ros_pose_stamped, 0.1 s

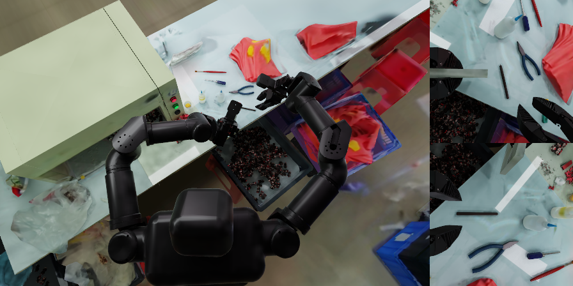R 591 -276 96, 11 41 -91, 96 -26 0, 39. L 492 -134 99, 51 -26 -82, -50 -87 -3, 6. Camera 72 -29 1125, 30 -2 -95, -4 -100 0
right_pose: {position: {x: 0.5913, y: -0.2759, z: 0.0960}, orientation: {x: -0.776, y: -0.592, z: -0.173, w: 0.131}}
right_gripper: {position: 0.0387}
left_pose: {position: {x: 0.4925, y: -0.1339, z: 0.0994}, orientation: {x: 0.920, y: -0.250, z: 0.294, w: 0.063}}
left_gripper: {position: 0.0056}

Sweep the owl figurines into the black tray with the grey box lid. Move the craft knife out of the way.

right_pose: {position: {x: 0.5913, y: -0.2759, z: 0.0960}, orientation: {x: -0.776, y: -0.592, z: -0.173, w: 0.132}}
right_gripper: {position: 0.0397}
left_pose: {position: {x: 0.5033, y: -0.0620, z: 0.1010}, orientation: {x: 0.931, y: -0.190, z: 0.309, w: 0.028}}
left_gripper: {position: 0.0003}
